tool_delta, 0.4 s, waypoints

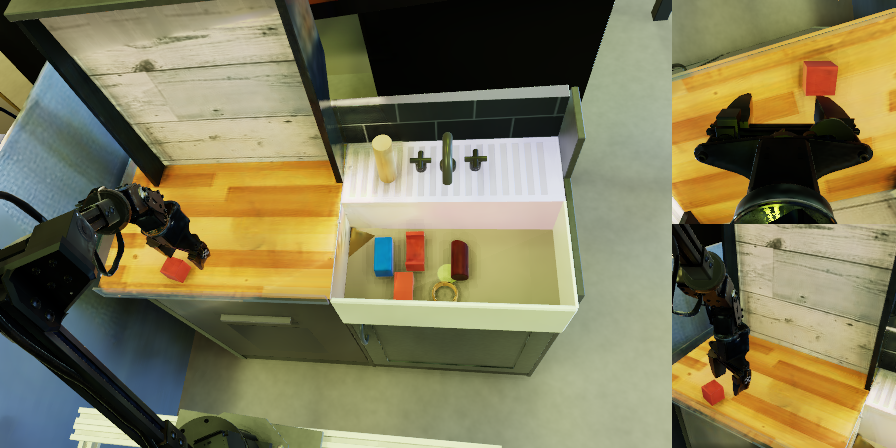R -355 637 319, -1 100 1, -93 -2 37, 55. Camera 700, -17 87 47, 98 19 0

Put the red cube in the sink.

R517537507501500501501
